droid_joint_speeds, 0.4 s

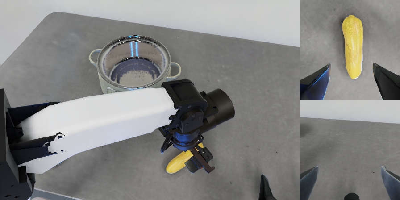R joints 2 0 1 -13 -8 -2, 237 -270 118, 95 17 -25, 17 -99 -2, 87. L joints -53 116 101 -64 -3 -10, 268 -40 98, 12 -11 -99, -68 -73 0, 59. Camera 65 1 604, 54 13 -83, 23 -97 0

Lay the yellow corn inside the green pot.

[0.00, 0.00, 0.00, 0.00, 0.00, 0.00, 0.00, -0.01, 0.16, -0.27, 0.43, 0.00, -0.03, 0.31]
